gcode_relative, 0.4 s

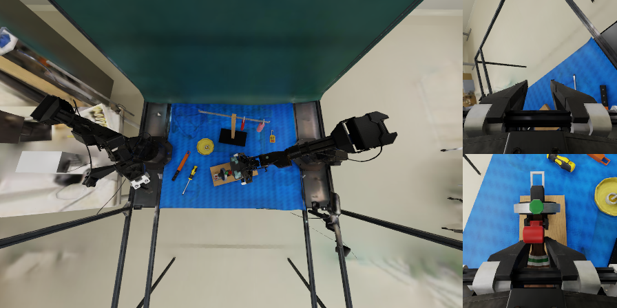R -115 -4 109, -17 62 -77, 96 26 0, 19. L -193 330 277, -74 -22 -64, 38 65 -66, 31. Camera -158 7 802, 20 0 -98, 1 -100 0

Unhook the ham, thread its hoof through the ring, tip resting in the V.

T1 G91 G1 X-2.1 Y6.3 Z0.5 A1.6 B0.0 C0.2 S6.4
T2 G91 G1 X0.0 Y0.0 Z0.0 A0.0 B0.0 C0.0 S31.6
